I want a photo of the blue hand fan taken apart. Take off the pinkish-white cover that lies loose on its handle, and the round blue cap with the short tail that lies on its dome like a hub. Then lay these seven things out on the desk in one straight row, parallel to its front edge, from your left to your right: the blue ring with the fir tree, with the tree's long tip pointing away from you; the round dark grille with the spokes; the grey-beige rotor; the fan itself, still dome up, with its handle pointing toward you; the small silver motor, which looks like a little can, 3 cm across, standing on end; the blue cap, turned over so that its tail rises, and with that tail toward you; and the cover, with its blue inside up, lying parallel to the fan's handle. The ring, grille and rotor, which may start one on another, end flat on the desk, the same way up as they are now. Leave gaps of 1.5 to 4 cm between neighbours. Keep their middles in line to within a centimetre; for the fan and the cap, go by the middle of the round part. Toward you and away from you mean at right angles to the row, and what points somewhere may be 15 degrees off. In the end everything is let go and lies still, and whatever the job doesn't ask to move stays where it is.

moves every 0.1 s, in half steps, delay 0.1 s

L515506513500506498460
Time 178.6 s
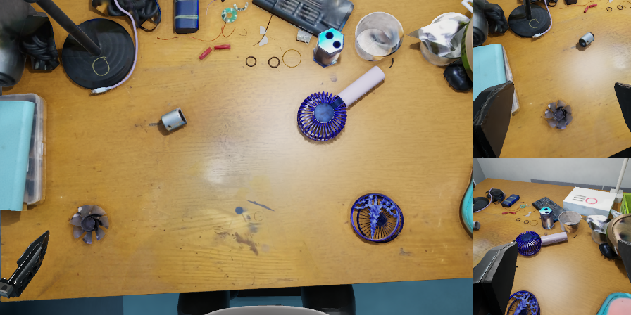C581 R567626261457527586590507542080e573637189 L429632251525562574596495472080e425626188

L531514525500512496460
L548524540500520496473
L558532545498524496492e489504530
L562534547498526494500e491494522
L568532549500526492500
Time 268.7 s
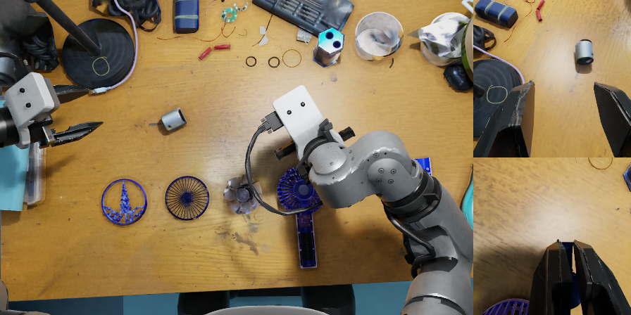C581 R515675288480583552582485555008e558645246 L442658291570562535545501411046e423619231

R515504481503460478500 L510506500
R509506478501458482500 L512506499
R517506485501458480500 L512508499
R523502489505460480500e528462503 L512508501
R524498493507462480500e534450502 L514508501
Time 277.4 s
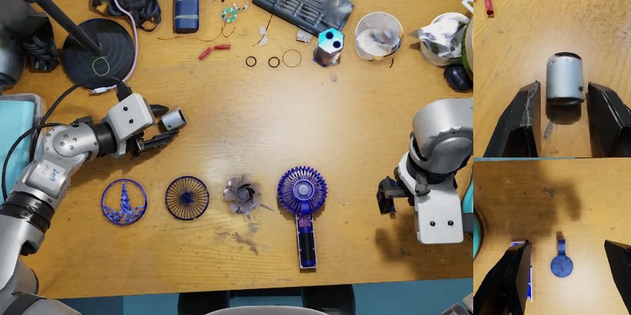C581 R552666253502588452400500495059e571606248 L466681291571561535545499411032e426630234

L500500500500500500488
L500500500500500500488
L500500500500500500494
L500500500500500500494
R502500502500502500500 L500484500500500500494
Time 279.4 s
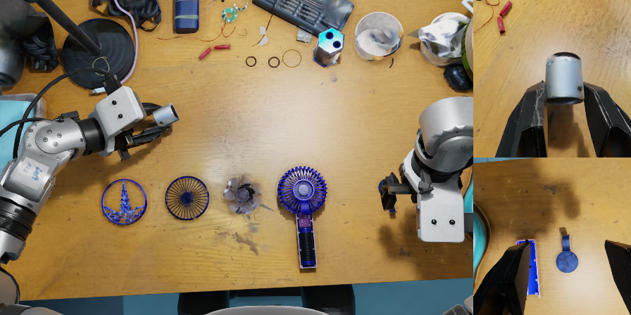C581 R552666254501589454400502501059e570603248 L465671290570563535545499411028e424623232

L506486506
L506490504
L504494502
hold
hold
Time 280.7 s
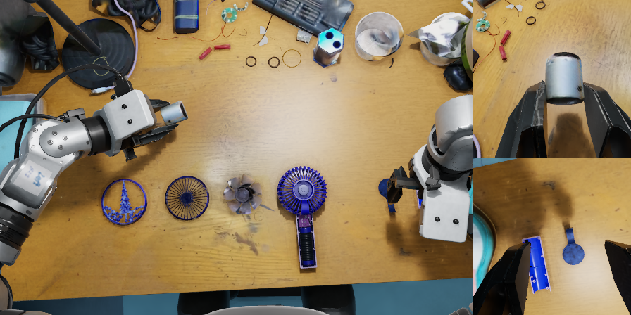C581 R554664256497591458401503515059e572602245 L471664289569563536534515407028e423620231

R510494508504522498500 L539504484533528523500
R510494510504522498500 L539506482531528523500
R509494512506522496500 L539504484531528523500
R511494513506522496500 L541504482529528523500
R510494510504522498500 L539508482529528523500
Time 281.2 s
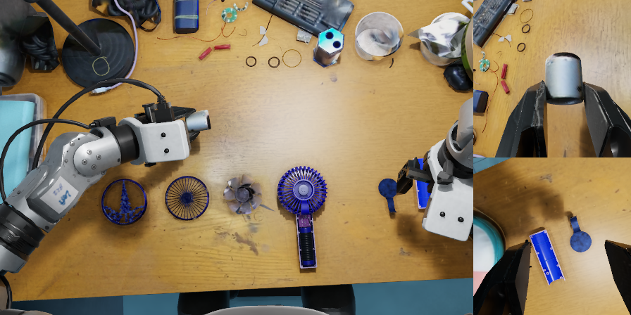C581 R557663258492593463405504532059e574601241 L480663286567565537511541410028e424619232

R510494508504522498500 L539508482529530523500
R512492511504522498500 L539508482529530525500
R511492513504522498500 L539506482531528525500
R509494512504522500500 L537508482529528525500e507518514
R511494513504524500500 L537508484529528523500e509520516
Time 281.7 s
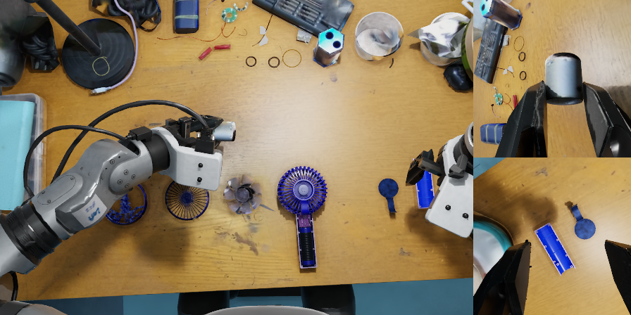C581 R559661260487594468412504547059e575600239 L489664282564568537483559421028e425620235

R511492513504524498500 L537502488531530523500
R509492512504524498500 L536498490533530523500
R509492512502524500500 L537504484531530525500
R510494510502522500500 L537508482529528525500
R511492513502522500500 L537506484529528525500
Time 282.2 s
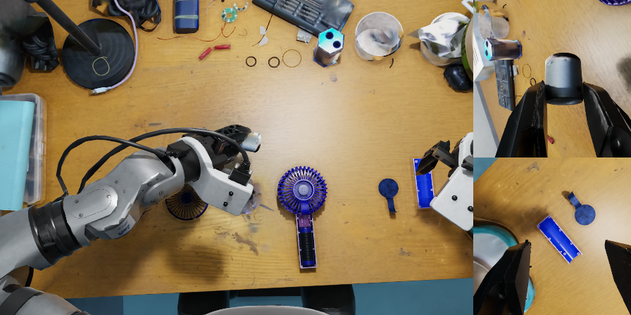C581 R561659262482594472421503561059e577599236 L498663279561569539457570443028e429623240

R513492513504524500500 L537506484527530525500
R511492513502524500500 L535506484527530525500
R511492513502524500500 L535508484527530525500
R509492512502524502500 L535508486529530525500
R511492513502524502500 L537506486529530525500
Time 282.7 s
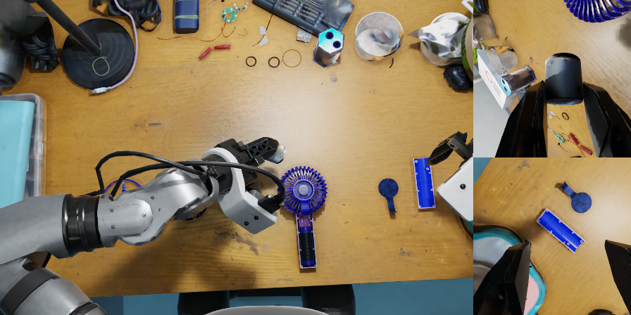C581 R563657264477595478433501574059e577599234 L506663276558572539435569469028e435623247

R511492515502524502500 L537506486527530523500
R511492515502524502500 L537504486527530523500e537508528
R513492515502524502500 L535506486527530523500e539508526
R513492513502524502500 L536502490529530523500
R511492513502524502500 L534502490529532525500
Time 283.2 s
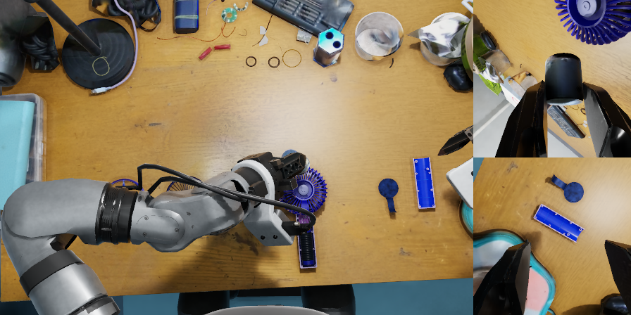C581 R565656266472594483447500585059e578599232 L515663272555574539420560499028e444623254

R511492513502524502500 L534504490527532525500
R511492515500522502500e498492502 L534506490527530525500
R513492515500524502500e496494502 L536506490525530525500
R516494511498524502500 L534506490525530525500
R514498509498524504500 L534504490525530525500
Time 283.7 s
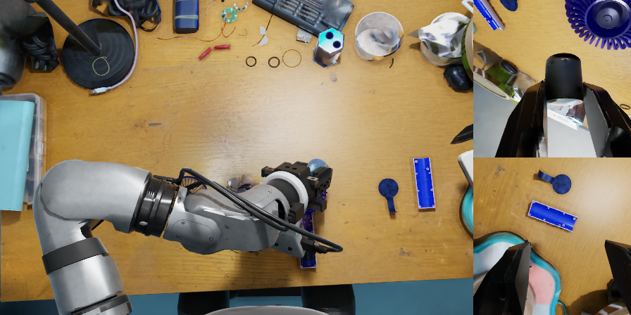C581 R567654269467594488462498592059e578598232 L524662268551576540414542530028e455619259

R513492513500524504500 L534504490525532523500
R513492513500524504500 L534504492525532523500
R513492513498524504500 L534506494525532525500
R513492513498524504500 L536506494525532525500
R513492513498524504500 L534506494523530525500e552486498
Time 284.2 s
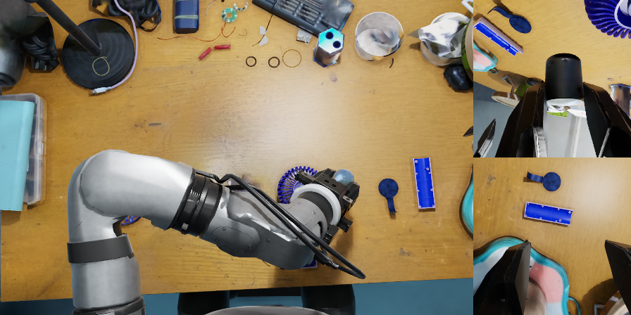C581 R570652271462592494479498598059e578598231 L533662265548578540421520557028e467614261

R513494513498524504500 L532506493523530525500e552486494
R513494513498524504500 L528520497519524519500
R514494511498524506500 L524534503515518513500
R512496509498518504500 L512550507510508506500
R510498506498514502500 L504552508506502504500
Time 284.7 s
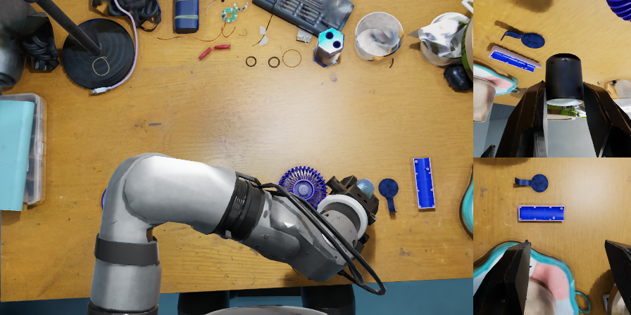C581 R571650273458591499495499600059e578598231 L538667262545580540430503572028e476613260

R508498504498510502500 L500544510
R506500504498508502500 L502536510
R506500504498506500500 L502530508
R506500504 L502524504
R504500504 L502520504
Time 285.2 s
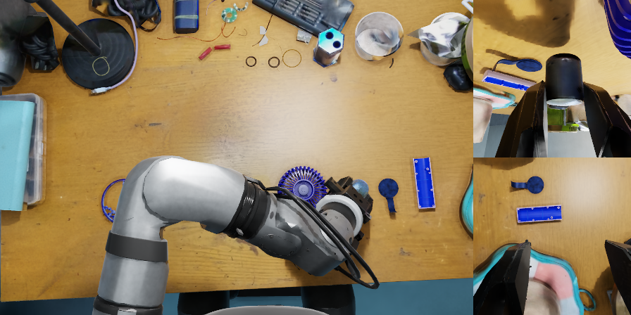C581 R572650274457590500500500600059e578598231 L538675263544580541430502571028e478618260

R504500504500502500500 L502518504
R504502502 L502518504
R504502502500504500500 L502518504
R504502502 L502518502
L502512502
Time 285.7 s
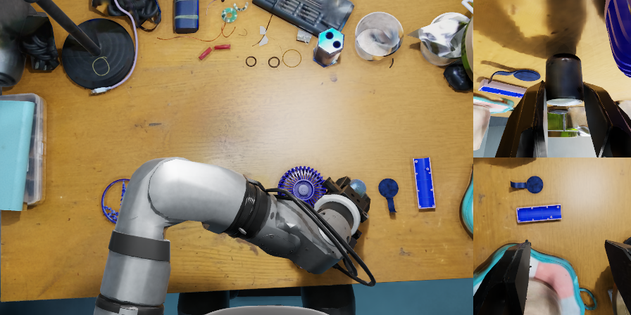C581 R573650274456590501502500600059e578598231 L538678263544580541430502571028e478620260

L502508502
L502506502
L502504500
L502504500
L502504500
L502504500
